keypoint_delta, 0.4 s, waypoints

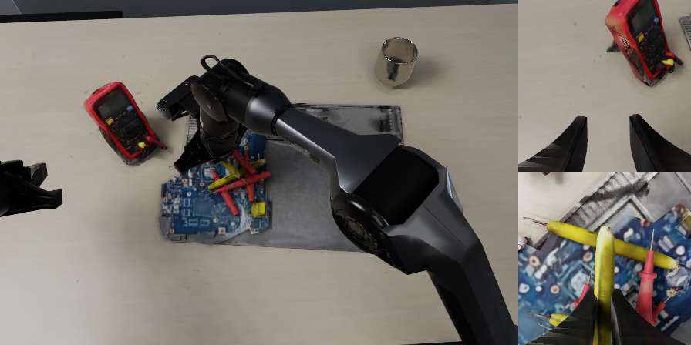R -74 660 382, -12 98 14, 73 -1 68, 10. L -327 549 290, 11 68 73, 99 0 -15, 29. Camera 715, 0 89 46, 100 0 0

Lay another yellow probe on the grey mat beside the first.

R502482499497498512487498502 L499499501506502497497502499
